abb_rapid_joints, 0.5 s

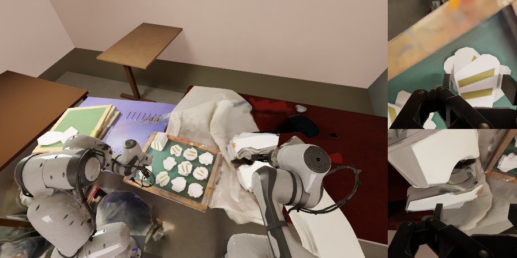R joints -4 -64 -8 -161 -2 126 -8, 348 -364 401, 49 2 -87, 2 100 3, 89. L joints 20 16 -19 -148 18 163 33, 434 286 16, 0 0 -100, 77 64 0, 73. Camera -48 -64 1094, 62 3 -78, 3 -100 -1
T_ROB_R: MoveAbsJ [-3.8,-63.9,-7.8,-160.6,-2.2,126.3,-8.0], vmax, fine, tool0;
T_ROB_R: g_MoveTo 88.6;
T_ROB_L: MoveAbsJ [20.1,16.0,-19.1,-148.4,18.3,162.6,32.9], vmax, fine, tool0;
T_ROB_L: g_MoveTo 72.7;

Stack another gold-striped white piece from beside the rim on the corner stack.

T_ROB_L: MoveAbsJ [22.5,10.2,-24.0,-148.7,11.1,157.6,37.4], vmax, fine, tool0;
T_ROB_L: g_MoveTo 73.1;
